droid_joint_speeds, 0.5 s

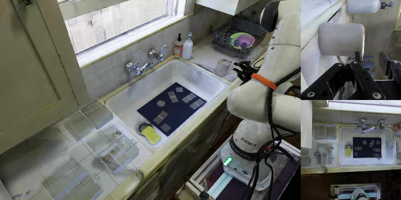R joints -63 38 -14 -126 117 100 -71, 336 -522 116, 96 -22 -19, 19 -4 98, 37. Camera -49 565 868, 51 -46 -73, -67 -74 0

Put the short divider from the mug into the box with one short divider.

[0.02, 0.01, 0.03, 0.04, 0.03, 0.05, 0.02, 0.58]
